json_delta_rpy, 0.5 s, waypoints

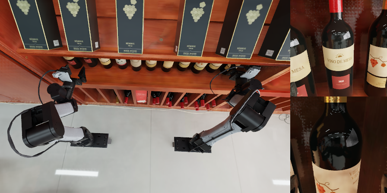R 447 -559 162, 98 -17 -1, -17 -98 -1, 90. L 373 386 175, 100 -8 0, -8 -100 0, 90. Camera -10 -14 837, 33 0 -94, 5 -100 1

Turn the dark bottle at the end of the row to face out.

{"right": {"position": {"x": -51.3, "y": 10.4, "z": 4.9}, "rotation": {"roll": -0.5, "pitch": 0.0, "yaw": 1.6}, "grip": 0.93}, "left": {"position": {"x": -0.1, "y": -0.2, "z": -0.3}, "rotation": {"roll": 0.0, "pitch": 0.1, "yaw": 0.0}}}
